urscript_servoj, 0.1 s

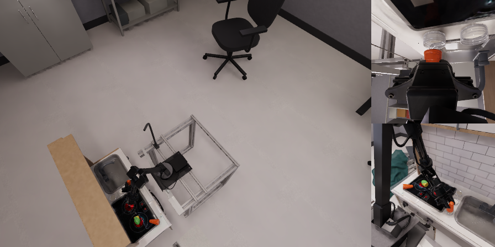R joints 9 27 41 -56 66 -22, 218 -90 61, -20 -80 -57, 97 -25 1, 26. Camera 106 360 1350, -29 -40 -87, -80 59 0
servoj([0.1508, 0.4675, 0.7087, -0.9842, 1.1517, -0.3766])
rq_move(135)

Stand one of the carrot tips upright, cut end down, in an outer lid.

servoj([0.1496, 0.4660, 0.7130, -0.9903, 1.1258, -0.3588])
rq_move(253)
